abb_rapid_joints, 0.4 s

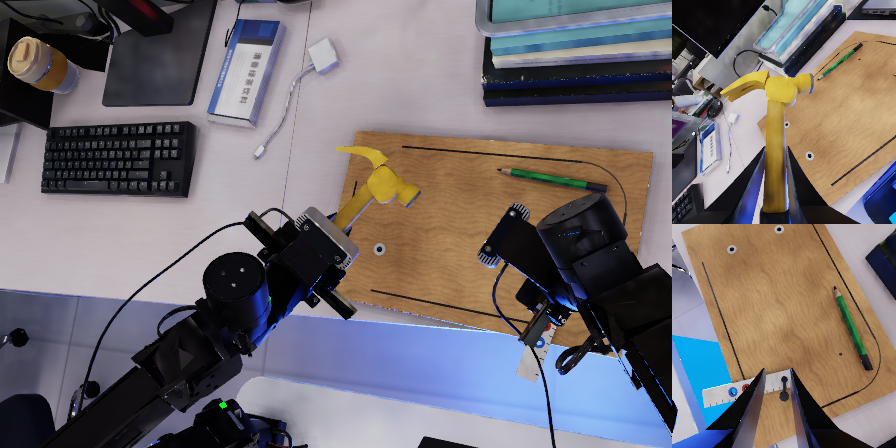R joints 31 86 51 -26 -17 -26, 270 -77 75, 23 47 -85, 88 -47 -3, 27. L joints -33 57 35 -12 -14 27, 292 160 160, 77 -26 -58, -57 -69 -45, 23. Camera 156 -177 830, 18 44 -88, 14 -90 -42
T_ROB_R: MoveAbsJ [31.2,86.0,51.1,-26.2,-16.9,-25.6], vmax, fine, tool0;
T_ROB_R: g_MoveTo 27.0;
T_ROB_L: MoveAbsJ [-33.1,57.1,35.1,-11.8,-13.6,26.7], vmax, fine, tool0;
T_ROB_L: g_MoveTo 22.7;

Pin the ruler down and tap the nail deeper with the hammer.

T_ROB_R: MoveAbsJ [28.4,95.0,65.4,-32.6,-17.9,12.1], vmax, fine, tool0;
T_ROB_R: g_MoveTo 28.0;
T_ROB_L: MoveAbsJ [-22.3,56.2,36.4,-23.0,-18.0,5.9], vmax, fine, tool0;
T_ROB_L: g_MoveTo 0.0;
